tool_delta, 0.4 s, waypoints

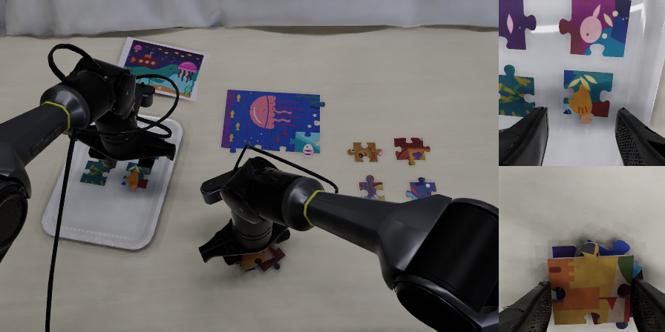R 4 726 237, 0 100 0, 90 0 43, 54. L -204 697 376, -8 100 3, 98 9 -17, 52. Camera 754, 0 88 47, 100 0 0

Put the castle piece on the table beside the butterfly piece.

R503499492501502499494 L501500499500501500499
